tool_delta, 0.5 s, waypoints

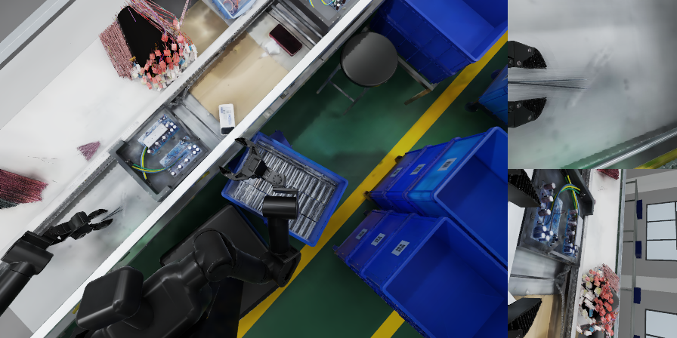R -118 958 157, -84 26 48, 49 -1 87, 82. L -664 1176 -110, 35 91 23, 56 0 -83, 8. Camera 1828, 0 100 9, 100 0 0

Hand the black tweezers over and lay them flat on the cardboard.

L514501471500500500492
